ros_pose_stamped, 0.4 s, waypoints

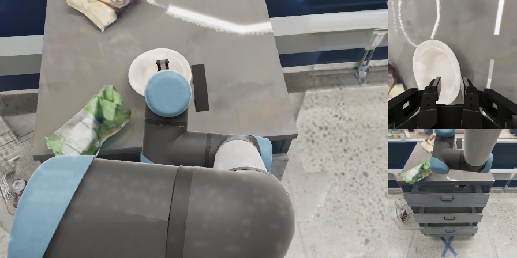R 718 2 81, 59 0 -81, -81 -1 -59, 32. Camera 118 16 929, 50 -7 -86, -13 -99 0
pose: {position: {x: 0.7184, y: 0.0020, z: 0.0813}, orientation: {x: -0.676, y: 0.669, z: -0.218, w: 0.218}}
gripper: {position: 0.0317}

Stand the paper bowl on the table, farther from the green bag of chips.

pose: {position: {x: 0.7210, y: 0.0057, z: 0.0729}, orientation: {x: -0.677, y: 0.671, z: -0.213, w: 0.213}}
gripper: {position: 0.0323}
